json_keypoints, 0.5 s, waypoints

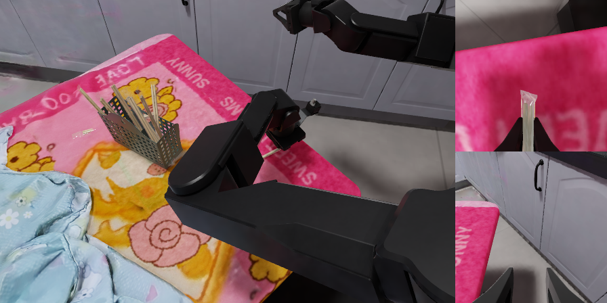R 547 -318 211, 92 -13 -37, -14 -99 0, 25. L 351 -105 13, -6 -20 -98, -95 31 -1, 8. Camera 114 388 739, 38 -43 -82, -75 -66 0
{"right": {"points": [436.6, -301.9, 254.8, 550.3, -295.6, 210.7, 543.7, -340.3, 210.6]}, "left": {"points": [357.6, -80.7, 130.2, 337.6, -100.4, 12.7, 363.9, -109.1, 13.0]}}

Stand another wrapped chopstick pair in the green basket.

{"right": {"points": [436.5, -301.9, 254.6, 550.3, -295.0, 210.6, 543.6, -340.9, 210.5]}, "left": {"points": [359.1, -75.3, 161.0, 341.0, -94.1, 43.3, 362.9, -101.1, 43.3]}}
